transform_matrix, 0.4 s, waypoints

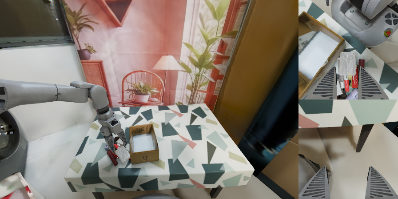R 242 -358 -182, 51 -1 -86, 0 -100 1, 119. L 467 203 78, -13 -20 -97, -70 71 -6, 67. Base. Camera 41 24 661, 85 2 -53, 1 -100 -1
right matrix: 0.860 -0.002 0.509 0.242 0.001 -1.000 -0.006 -0.358 0.509 0.006 -0.860 -0.182; gripper: 0.119
left matrix: -0.703 -0.700 -0.128 0.467 -0.672 0.712 -0.202 0.203 0.232 -0.056 -0.971 0.078; gripper: 0.067
base: 0.000 0.000 0.000

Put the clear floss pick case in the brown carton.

right matrix: 0.861 -0.002 0.509 0.242 0.001 -1.000 -0.006 -0.358 0.509 0.006 -0.860 -0.182
left matrix: -0.703 -0.700 -0.127 0.465 -0.673 0.712 -0.201 0.200 0.231 -0.056 -0.971 0.076; gripper: 0.068
